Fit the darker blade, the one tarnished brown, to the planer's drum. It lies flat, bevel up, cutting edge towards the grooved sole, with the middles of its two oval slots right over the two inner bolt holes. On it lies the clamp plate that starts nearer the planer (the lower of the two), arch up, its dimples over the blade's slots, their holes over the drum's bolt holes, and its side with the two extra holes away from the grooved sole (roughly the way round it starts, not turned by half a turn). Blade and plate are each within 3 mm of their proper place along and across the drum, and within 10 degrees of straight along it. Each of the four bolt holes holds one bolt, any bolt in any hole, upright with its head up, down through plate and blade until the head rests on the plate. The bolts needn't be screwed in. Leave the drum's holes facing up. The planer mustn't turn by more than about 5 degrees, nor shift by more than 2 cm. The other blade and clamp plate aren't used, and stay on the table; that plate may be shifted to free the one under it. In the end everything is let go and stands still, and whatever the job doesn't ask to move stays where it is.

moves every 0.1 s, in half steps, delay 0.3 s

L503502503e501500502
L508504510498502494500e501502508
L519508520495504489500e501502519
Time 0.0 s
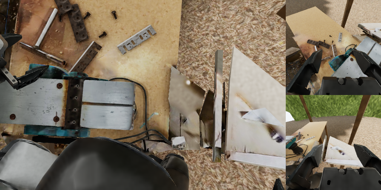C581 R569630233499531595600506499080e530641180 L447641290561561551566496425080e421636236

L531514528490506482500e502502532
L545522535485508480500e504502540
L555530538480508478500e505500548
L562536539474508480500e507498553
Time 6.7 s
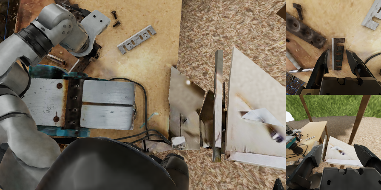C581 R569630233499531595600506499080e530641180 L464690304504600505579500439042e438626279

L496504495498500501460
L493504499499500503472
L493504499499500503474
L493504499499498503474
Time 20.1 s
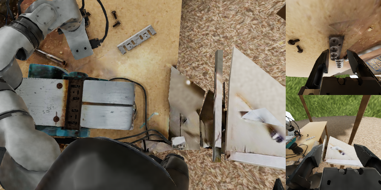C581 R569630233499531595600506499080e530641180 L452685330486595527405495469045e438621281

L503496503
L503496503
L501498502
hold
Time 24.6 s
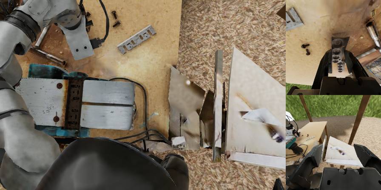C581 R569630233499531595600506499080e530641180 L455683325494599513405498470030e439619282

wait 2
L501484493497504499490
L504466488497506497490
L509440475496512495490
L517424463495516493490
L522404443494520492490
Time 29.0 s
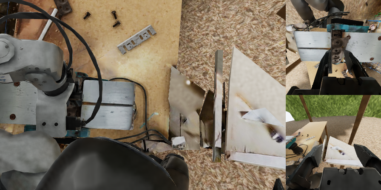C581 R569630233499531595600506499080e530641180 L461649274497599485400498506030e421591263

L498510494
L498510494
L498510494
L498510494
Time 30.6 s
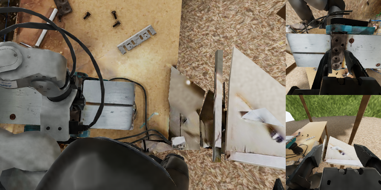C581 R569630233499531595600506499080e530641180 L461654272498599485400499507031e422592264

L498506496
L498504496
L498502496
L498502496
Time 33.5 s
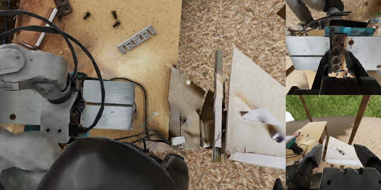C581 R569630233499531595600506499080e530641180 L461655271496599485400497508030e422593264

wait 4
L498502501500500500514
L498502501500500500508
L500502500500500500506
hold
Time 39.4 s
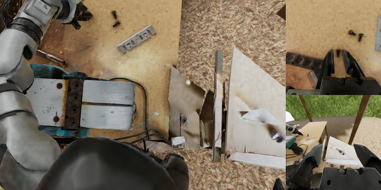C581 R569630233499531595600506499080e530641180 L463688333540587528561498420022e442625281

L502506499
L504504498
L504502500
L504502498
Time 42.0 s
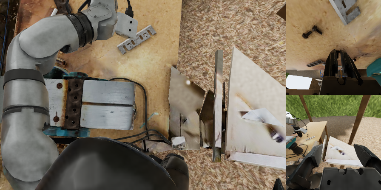C581 R569630233499531595600506499080e530641180 L465684318472596500485496401011e456617288

L503500503
L503500503
L503500503
hold
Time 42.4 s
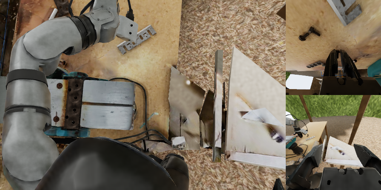C581 R569630233499531595600506499080e530641180 L465685318471596501483496401011e457618287

hold
hold
hold
hold
hold
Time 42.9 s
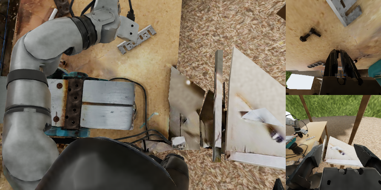C581 R569630233499531595600506499080e530641180 L465685318471596501483496402011e458619287

L501510502498498501490
L501518502
L501520502
L498514501
L501506502
hold
L500502500498500501514
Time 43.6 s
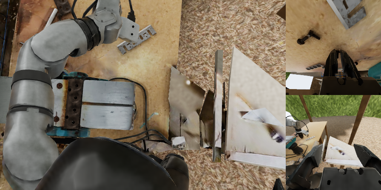C581 R569630233499531595600506499080e530641180 L465688318470595500484495401011e460621287

L500502500498502501510
L499502498498502501508
hold
hold
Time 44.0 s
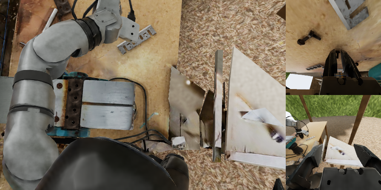C581 R569630233499531595600506499080e530641180 L466688318470596501484496401017e460621287

hold
hold
hold
hold
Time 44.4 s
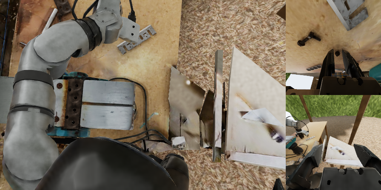C581 R569630233499531595600506499080e530641180 L466688318470595501483495401021e460621287

hold
L492500501500498500500
L486500504500496500500
L490500502
hold
L500500500500498500479
L502500499499498498479
L502500499500498500489
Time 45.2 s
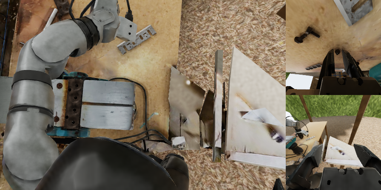C581 R569630233499531595600506499080e530641180 L464688318470595500485495401021e460621287

L502500499499498498489
L502500499499498498489
hold
hold
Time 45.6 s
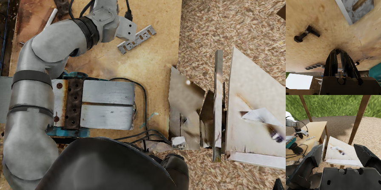C581 R569630233499531595600506499080e530641180 L464688319469595500485495401011e460621287

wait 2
L502484499
L502466499498502496490
L505448496491508484490
L507440491485514474490
L513426475478522457490
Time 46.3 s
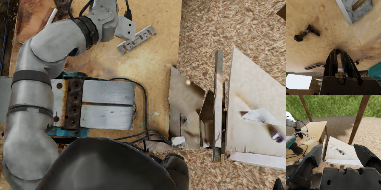C581 R569630233499531595600506499080e530641180 L463687318470595499486495401011e458620287

L519412464475528445490
L523396445474532437490
L527388430476536432490
L525388414480536430490
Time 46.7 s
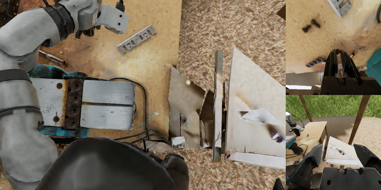C581 R569630233499531595600506499080e530641180 L461676317485599492480489403011e448612286

L525394403481536430490
L520408388480534430490
L518418378480534430490
L514442366479532435490
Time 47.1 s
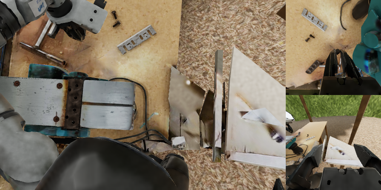C581 R569630233499531595600506499080e530641180 L460660306519596477460486409011e431602278

L509460362480530437490
L505480368479522446490
L503488377480518452490
L503492397483512464490
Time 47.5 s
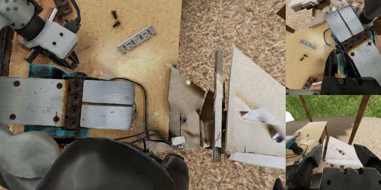C581 R569630233499531595600506499080e530641180 L461650286546579460441493419011e422595266

L499494409484510472490
L495504435489506483490
L496512454491504489490
L498510475493502494490
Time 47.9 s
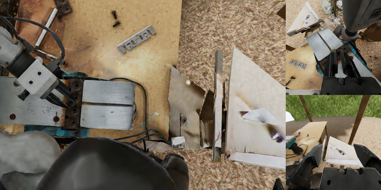C581 R569630233499531595600506499080e530641180 L461650266559561447433501426011e420592261

L498506486
L497502493
L497502493
L499502492
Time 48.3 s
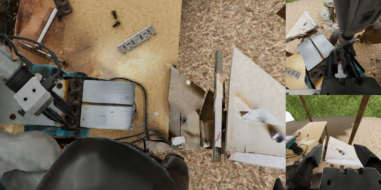C581 R569630233499531595600506499080e530641180 L461651260562555443431503428011e420592261

L499502492
L500502494
hold
hold
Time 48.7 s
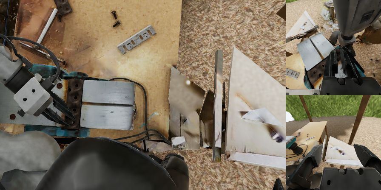C581 R569630233499531595600506499080e530641180 L461651259562554443431503428011e420593261

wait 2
L500502500
L498504501
L497508503
L497508503498502501490
L497506503
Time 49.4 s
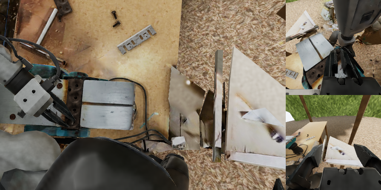C581 R569630233499531595600506499080e530641180 L461651259562554443431502427011e420593261

L499502503
hold
hold
L500500504
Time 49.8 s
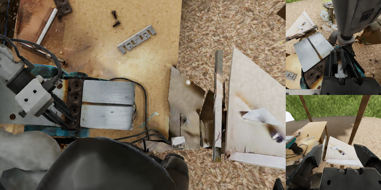C581 R569630233499531595600506499080e530641180 L461653258561553441430501429011e420594262

L500500504
hold
hold
hold
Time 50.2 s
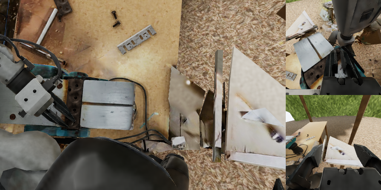C581 R569630233499531595600506499080e530641180 L461653259561553441430501428011e420594262

L501502502
hold
L500504500
L500504500
L500506500
L497506499
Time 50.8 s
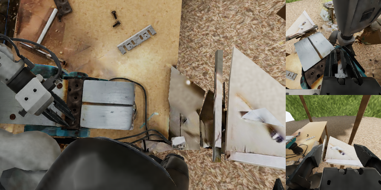C581 R569630233499531595600506499080e530641180 L461653259561553441430501428011e420594262

L497506497
L497506497
L498506496
L498508494
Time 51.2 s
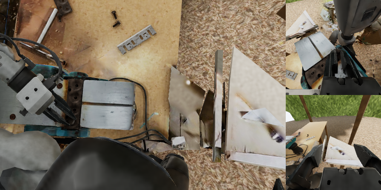C581 R569630233499531595600506499080e530641180 L461653259562553442431501428011e420595263

L496508495
L497506497
L497508497
L497506497
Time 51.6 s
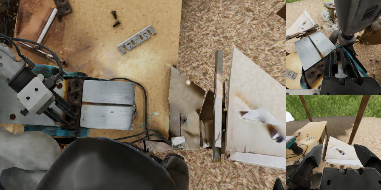C581 R569630233499531595600506499080e530641180 L461654260562553442431502428011e420595263

L497508497
L497508497
L497508497
L496510495
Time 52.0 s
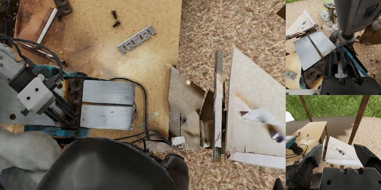C581 R569630233499531595600506499080e530641180 L461655260562553442431501428011e420596264

L496512495
L500500500500500500490
hold
hold
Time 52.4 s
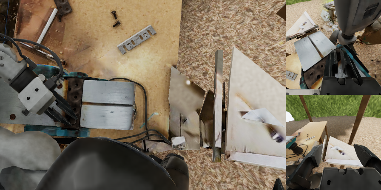C581 R569630233499531595600506499080e530641180 L462655260562552442430503428011e421596264

hold
L498498501
L498496501
L500494500
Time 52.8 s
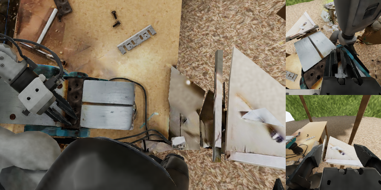C581 R569630233499531595600506499080e530641180 L462655260563552442430503428011e421596264

L499496498
L499498498500500500490
L498500496
L496500495500500504490
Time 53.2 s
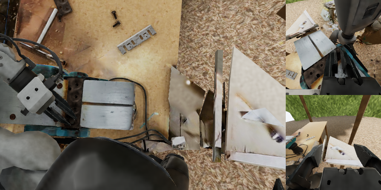C581 R569630233499531595600506499080e530641180 L461655260562553442431502428011e420596264

L496502495
L496504495
L498504496
L498506496
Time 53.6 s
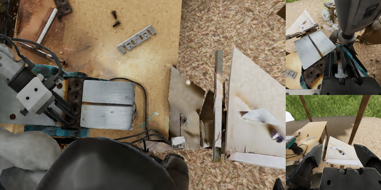C581 R569630233499531595600506499080e530641180 L461654260562554443431501427011e420595263

L498506496
L498506496
L498506496
L498508496
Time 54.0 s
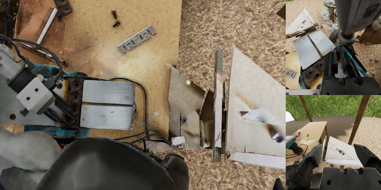C581 R569630233499531595600506499080e530641180 L461655260562554442431501427011e420595263

L498510496
L497512497
L500500500500500500490
hold
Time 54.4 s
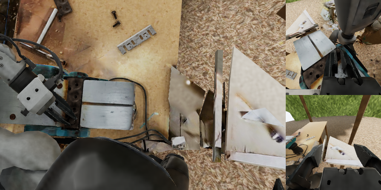C581 R569630233499531595600506499080e530641180 L461655260562553442431502428011e420596264

hold
hold
hold
L498498501
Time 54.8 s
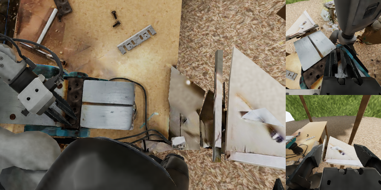C581 R569630233499531595600506499080e530641180 L461655260562553442431503428011e420596264

L500496500
L500494500
L500496500
L498498501499502498490
L500500500
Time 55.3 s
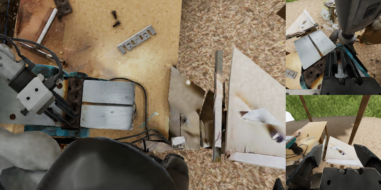C581 R569630233499531595600506499080e530641180 L461655260562554443431502427011e420595263

L501500497
L501502497
L501502497
L500504496
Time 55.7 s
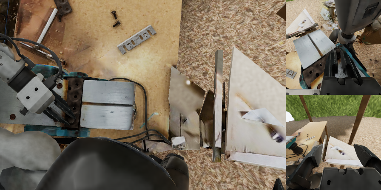C581 R569630233499531595600506499080e530641180 L461655260561554442431501428011e420595263

L500506496
L498508496
L498508496
L498510496
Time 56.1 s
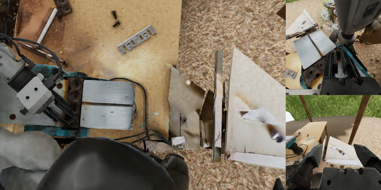C581 R569630233499531595600506499080e530641180 L461655260562553442431502428011e420596264

L500500500500500500490
hold
hold
hold
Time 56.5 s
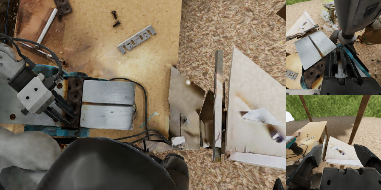C581 R569630233499531595600506499080e530641180 L461655260563552442431503428011e421596264

hold
L500498500
L500494500
L500492500
L503490501
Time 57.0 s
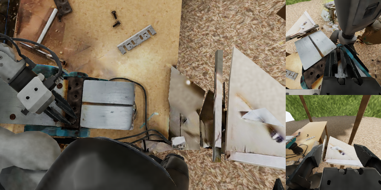C581 R569630233499531595600506499080e530641180 L461655260563552442431503428011e420596264

L504488500
L504488500
L504492498
L503496497499502498490
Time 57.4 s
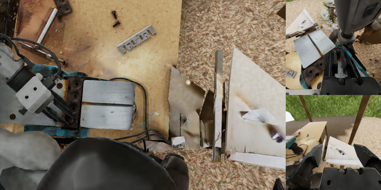C581 R569630233499531595600506499080e530641180 L460654260561554442431501428011e420595263

L502496495
L501498493
L502498495
L502500495
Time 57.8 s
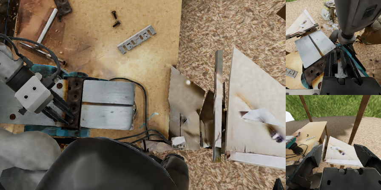C581 R569630233499531595600506499080e530641180 L460654260562554442431501427011e420595263

L502502495
L502504495
L502504495
L500504494
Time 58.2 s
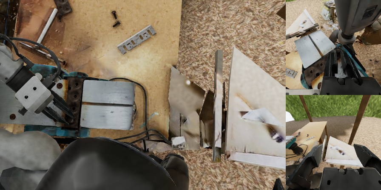C581 R569630233499531595600506499080e530641180 L460654260562554443432501427011e420595263

L500502494
L501502493
L501502493
L501504491
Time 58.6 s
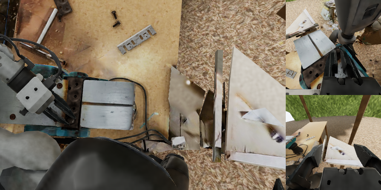C581 R569630233499531595600506499080e530641180 L460654260562554442432501427011e420595263

L501504493
L500506494
L500506494
L498508494
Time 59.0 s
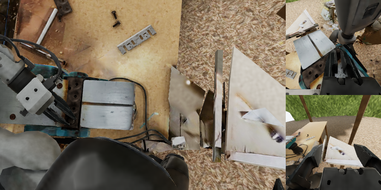C581 R569630233499531595600506499080e530641180 L461655260562553442431502427011e420595263

L500500500500500500490
hold
hold
hold
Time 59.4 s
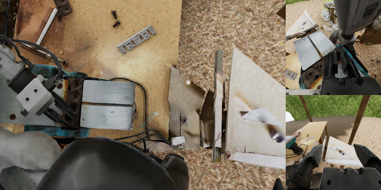C581 R569630233499531595600506499080e530641180 L461655260562553442431503428011e420596264

hold
L500498500
L500494500
L500492500
L502490499
L504486498
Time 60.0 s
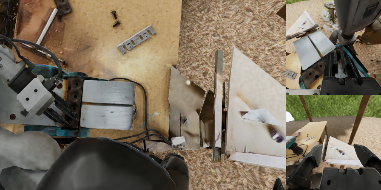C581 R569630233499531595600506499080e530641180 L461655260562553442431502428011e420596264

L504488500
L504492500
L504496500498502496490
L504500500
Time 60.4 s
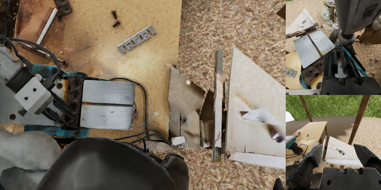C581 R569630233499531595600506499080e530641180 L460654260562554443432501427011e420595263

L504500500
L504500500
L504500498
L504502498
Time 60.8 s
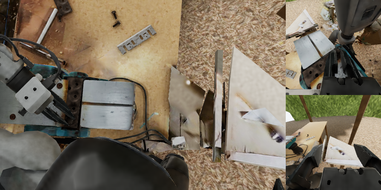C581 R569630233499531595600506499080e530641180 L460654260561553442431500427011e420595263

L503502497
L502502495
L501502493
L504504494
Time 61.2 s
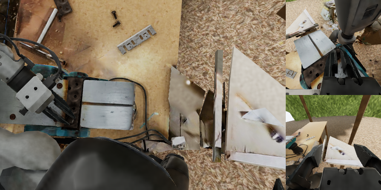C581 R569630233499531595600506499080e530641180 L461654260562553442432500427011e420595263

L503504492
L502504495
L500506496
L498506496
